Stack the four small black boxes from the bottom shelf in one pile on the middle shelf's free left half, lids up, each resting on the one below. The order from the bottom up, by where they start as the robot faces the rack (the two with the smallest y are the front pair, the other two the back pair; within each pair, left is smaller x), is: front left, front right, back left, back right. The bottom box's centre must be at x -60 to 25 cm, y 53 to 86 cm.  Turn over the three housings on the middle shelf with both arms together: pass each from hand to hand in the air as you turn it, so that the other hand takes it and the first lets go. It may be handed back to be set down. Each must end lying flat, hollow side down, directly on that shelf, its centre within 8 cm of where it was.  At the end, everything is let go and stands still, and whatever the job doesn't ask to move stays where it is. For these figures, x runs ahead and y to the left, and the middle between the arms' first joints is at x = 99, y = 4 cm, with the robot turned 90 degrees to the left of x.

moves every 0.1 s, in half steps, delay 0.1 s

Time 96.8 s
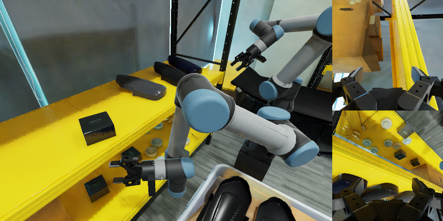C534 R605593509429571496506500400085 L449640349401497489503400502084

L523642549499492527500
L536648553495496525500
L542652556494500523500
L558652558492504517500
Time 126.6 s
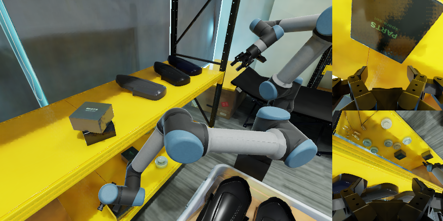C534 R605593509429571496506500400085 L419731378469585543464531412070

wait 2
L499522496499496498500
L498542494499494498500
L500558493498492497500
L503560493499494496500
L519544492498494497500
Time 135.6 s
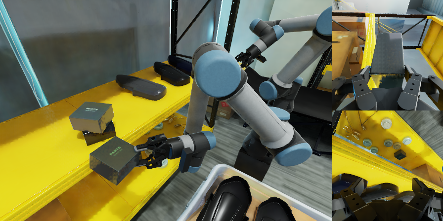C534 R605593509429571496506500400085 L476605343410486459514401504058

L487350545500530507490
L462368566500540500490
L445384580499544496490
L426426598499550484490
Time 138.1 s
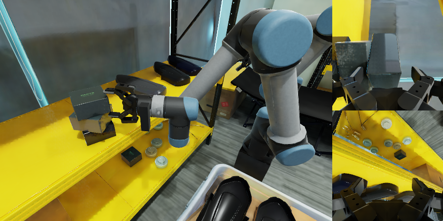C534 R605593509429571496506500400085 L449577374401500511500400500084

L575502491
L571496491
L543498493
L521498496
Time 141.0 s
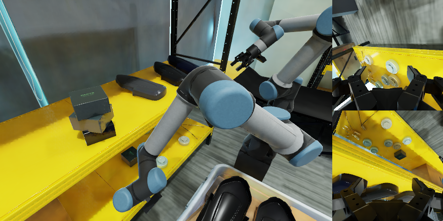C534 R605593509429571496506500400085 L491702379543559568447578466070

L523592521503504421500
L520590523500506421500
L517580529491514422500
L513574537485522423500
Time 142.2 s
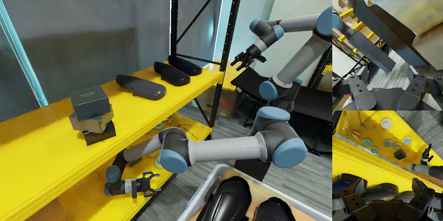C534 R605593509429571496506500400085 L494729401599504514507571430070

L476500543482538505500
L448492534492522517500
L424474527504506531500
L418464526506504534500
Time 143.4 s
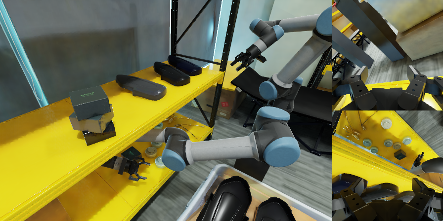C534 R605593509429571496506500400085 L475721412596528492475563426070

hold
hold
L487502521501508509500
L474504541504516517500
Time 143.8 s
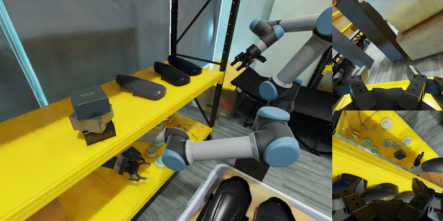C534 R605593509429571496506500400085 L475721413595529491474563427070

L452508575505528533500
L441512592507534539500
L429514610506538549500
L428514613506538549500
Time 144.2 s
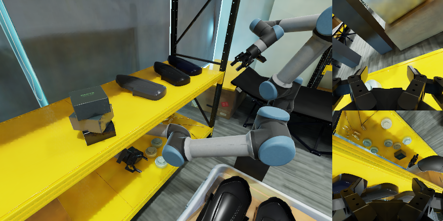C534 R605593509429571496506500400085 L464723428583550475447557437070

L424514620507540553500
L421516623507542553500
L418518629507542558500
L417522632507540558500
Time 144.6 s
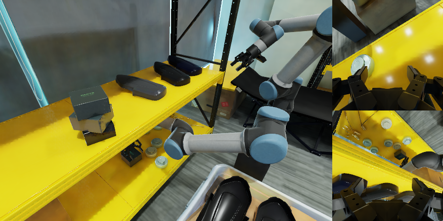C534 R605593509429571496506500400085 L450725451553575460417535457070

L423526626508538555500
L427530618506536552500
L447528590505528540500
L462524569504520531500
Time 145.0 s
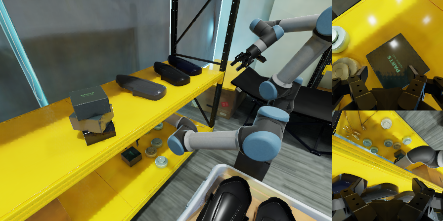C534 R605593509429571496506500400085 L436729472515589456403506478070

L483516533503510515500
L493508514502504506500
L502504499
L502504499
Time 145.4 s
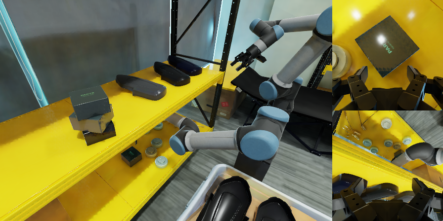C534 R605593509429571496506500400085 L434730477508590457402500482070

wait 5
L499526498
L501548497
L502564499
L502564499
L505542482497498499500
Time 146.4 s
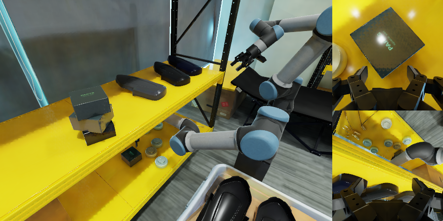C534 R605593509429571496506500400085 L434738477508590457402500482070

L509520467497496499500
L515502440493486500500
L518502423488478501500
L522502411482474498500
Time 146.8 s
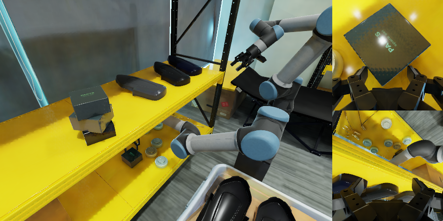C534 R605593509429571496506500400085 L437742468511588454403500476070

L525500411481476496500
L528500412480478492500
L529500411479480490500
L529500411478484488500
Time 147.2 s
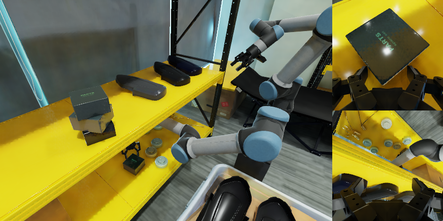C534 R605593509429571496506500400085 L442743452522581446407500462070

L530498412477484487500
L532498414475486488500
L533498413475486488500
L529494413474486491500
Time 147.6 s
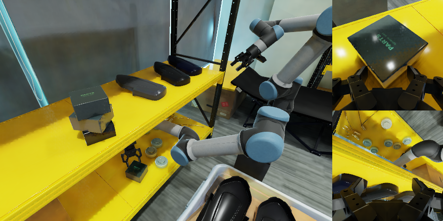C534 R605593509429571496506500400085 L448743437533570437411501454070

L530498412476482489500
L532500411478478493500
L529496413479476494500
L527494415482472498500
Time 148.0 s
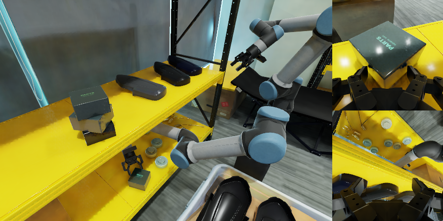C534 R605593509429571496506500400085 L454743421545559433418498443070

L527496417483468499500
L524494421487466502500
L524494424489464502500
L514478445494474502500
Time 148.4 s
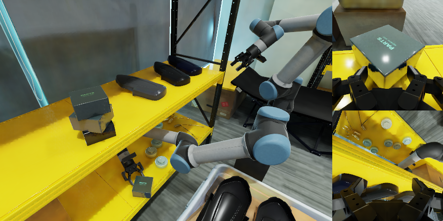C534 R605593509429571496506500400085 L459744407558553438431493428070

L505460468497482502500
L494442492498494501500
L490434499
L488450503
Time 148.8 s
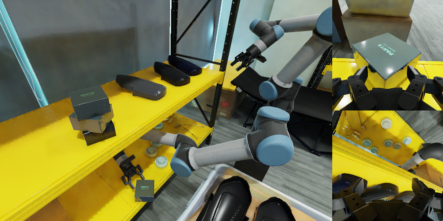C534 R605593509429571496506500400085 L460738402563552442436491423070

L491472504
L494488502
L494490502
L494492502
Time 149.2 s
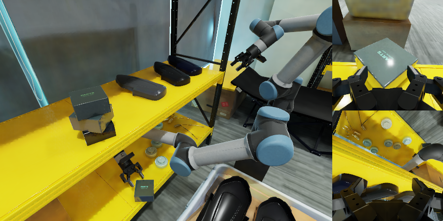C534 R605593509429571496506500400085 L460734403563552442436491423070

L496496501
hold
hold
hold
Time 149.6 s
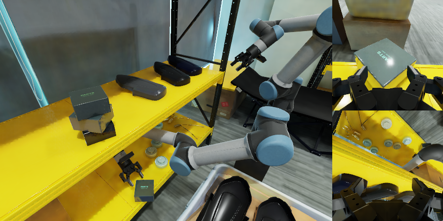C534 R605593509429571496506500400085 L459733403563552442436491423070

hold
L497488473507498493515
L491476446513496487515
L483468403523492480513
L479468379528490477500
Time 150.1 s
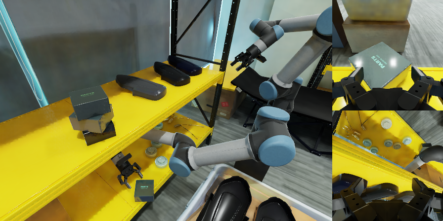C534 R605593509429571496506500400085 L458730395567552447438500422085

L479476357532490479500
L480482355532492483500
L484490357529494490500
L489492361528496491500
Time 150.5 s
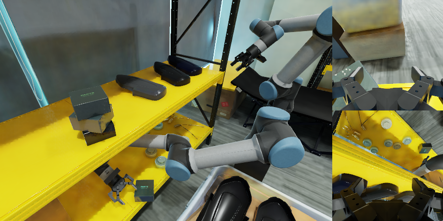C534 R605593509429571496506500400085 L454727372575552459443520421084

L522518406517496486500
L552540448509498477500
L589560486501500468500
L606562489499500462500
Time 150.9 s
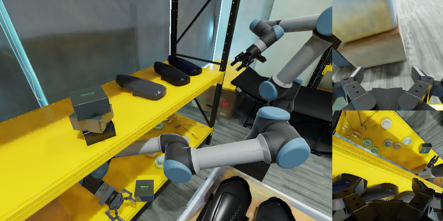C534 R605593509429571496506500400085 L461732356582546466448535422084

L598550495498500468500
L582540496499500474500
L545520499500500486500
L517510501500500493500
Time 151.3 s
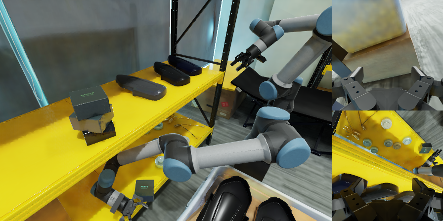C534 R605593509429571496506500400085 L476738355589531466455543422084

L506506501
L507508500
L507508500
L507508500
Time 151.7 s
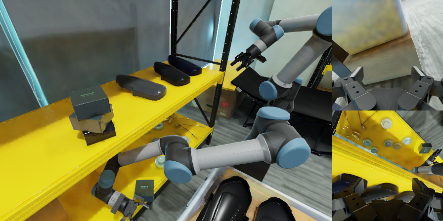C534 R605593509429571496506500400085 L475738355589531466455543422084

L506506501
L503504501
hold
L504516481504502507500
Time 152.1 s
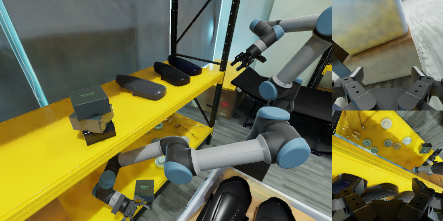C534 R605593509429571496506500400085 L476739355589530466455543422084

L505530461506502513500
L509556427512508528500
L502570410514512539500
L506576407512520547500
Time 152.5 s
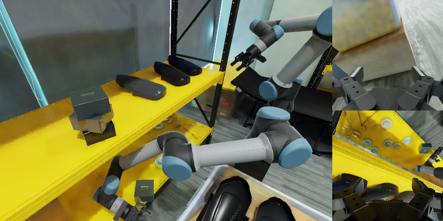C534 R605593509429571496506500400085 L479749344582544464446541426084

L496572418507522550500
L493558440501528555500
L489548452497530557500
L487532470493532558500
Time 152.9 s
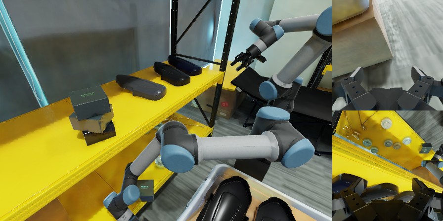C534 R605593509429571496506500400085 L480762332557568454425521438084

L484524479490532557500
L480514492487532557500
L479508497487532557500
L480500506487530559500
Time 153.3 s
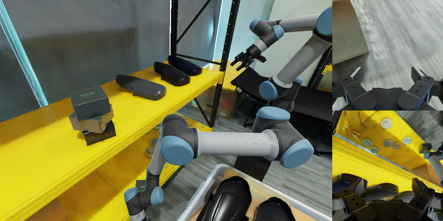C534 R605593509429571496506500400085 L478767329520579442412488454084

L486498512487528559500
L491490523485528560500
L494486531483528562500
L500472550482528567500
